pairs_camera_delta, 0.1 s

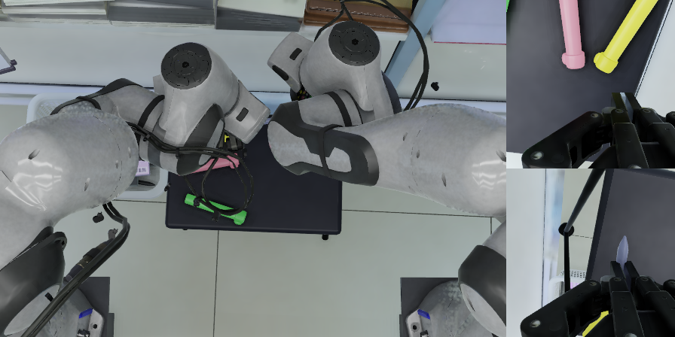R 75 -93 1359, -17 21 96, 12 97 -20, 8. L -22 -78 1373, 20 17 97, -12 -97 20, 8. Camera 1145, -1 -19 -98

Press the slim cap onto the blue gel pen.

R: position x=-28 y=+4 z=+1 rotation rx=+0.1 ry=-0.3 rz=+0.1 grip=-8 | L: position x=+27 y=-4 z=-5 rotation rx=+0.2 ry=+0.6 rz=+0.1 grip=-8
